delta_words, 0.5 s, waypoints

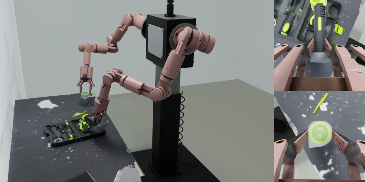R -363 751 2005, -5 94 -34, -99 1 15, 60. L -228 755 1557, -26 89 37, 70 -9 71, 30. Base. Camera 850, 0 34 94, 100 0 0

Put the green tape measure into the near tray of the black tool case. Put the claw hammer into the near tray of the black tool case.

R right 26 up 6 near 127 ccw 17 close 40 L left 15 down 26 away 20 tipaway 1 cw 5 close 30 B500500500
